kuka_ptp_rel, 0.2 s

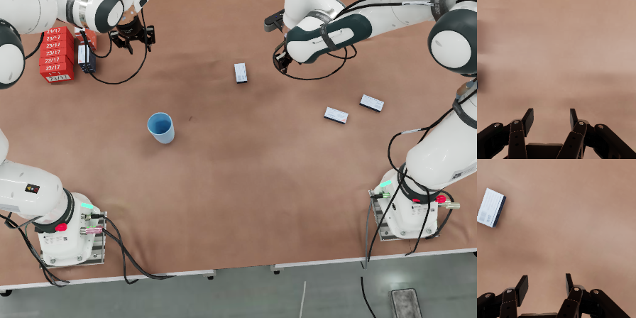R joints 18 14 18 -130 -8 142 15, 427 -217 110, 0 -2 -100, 46 -89 2, 58. L joints -19 18 -6 -122 2 140 -28, 527 288 120, 1 -3 -100, 5 -100 3, 58. Camera -277 4 1184, 34 -2 -94, -8 -100 -1

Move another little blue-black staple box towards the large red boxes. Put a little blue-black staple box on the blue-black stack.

R: PTP_REL {A1 -1.28, A2 -2.52, A3 -0.18, A4 -3.75, A5 0.90, A6 1.54, A7 -4.75}
R: GRIP(58.3)
L: PTP_REL {A1 -1.82, A2 1.15, A3 -0.59, A4 1.72, A5 0.06, A6 -0.58, A7 -2.59}
L: GRIP(58.0)
